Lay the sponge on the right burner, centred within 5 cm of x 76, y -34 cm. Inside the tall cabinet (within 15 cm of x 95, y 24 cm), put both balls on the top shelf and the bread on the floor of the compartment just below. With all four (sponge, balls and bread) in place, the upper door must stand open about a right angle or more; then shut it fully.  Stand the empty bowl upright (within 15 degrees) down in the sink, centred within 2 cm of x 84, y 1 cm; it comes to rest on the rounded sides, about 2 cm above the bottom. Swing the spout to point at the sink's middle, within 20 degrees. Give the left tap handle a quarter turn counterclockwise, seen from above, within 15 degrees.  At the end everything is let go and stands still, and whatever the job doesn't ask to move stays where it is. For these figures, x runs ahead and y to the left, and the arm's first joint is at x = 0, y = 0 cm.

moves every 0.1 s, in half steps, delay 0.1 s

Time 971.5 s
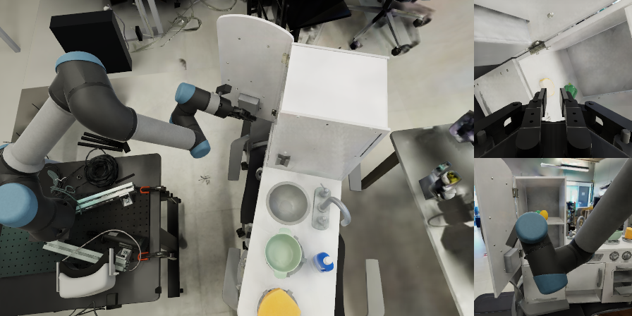C566 R517751411587550494541423452019

R403420552543552489495
R405420550546552489494
R405420550546552489495
R405420550546552489494
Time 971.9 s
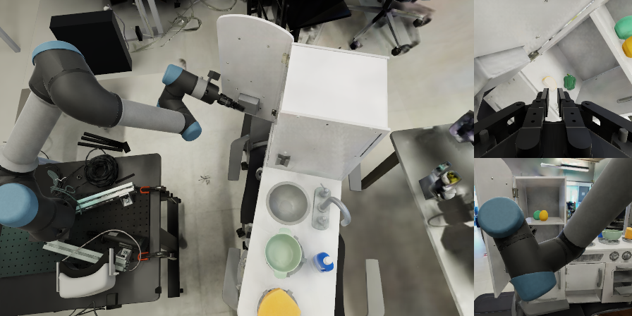C566 R506742417586548484525432431013

R405422550545554491494
R403422552545554491494
R403420552545554491494
R405418553543552489494
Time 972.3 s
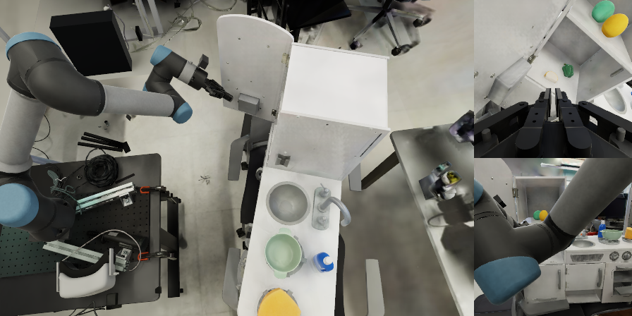C566 R494734423583549474505446416007

R405418553543552489495
R417418561543552489500
R427418567544552488500
R444416578544552488500
